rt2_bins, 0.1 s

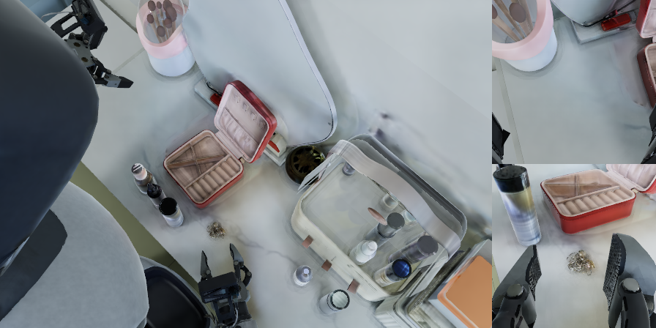R 231 -63 90, 49 87 -6, 87 -49 0, 53. L 353 341 225, 78 -23 -58, -27 -96 1, 121. Camera 149 -224 1021, 26 25 -93, 70 -71 0

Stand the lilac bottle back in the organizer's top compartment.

0 130 117 127 125 131 113 140 128 128 128 128 128 128 0
